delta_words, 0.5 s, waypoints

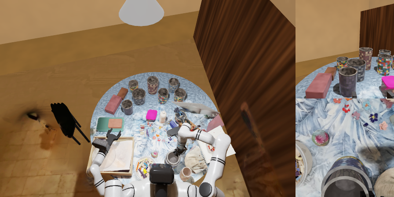R 203 1268 370, -2 99 -16, 90 8 43, 8. L -257 1197 525, 29 28 92, 95 -1 -30, 62. Camera 1432, -1 83 56, 100 1 0

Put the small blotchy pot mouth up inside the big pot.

R left 1 down 10 tipaway 0 close 8
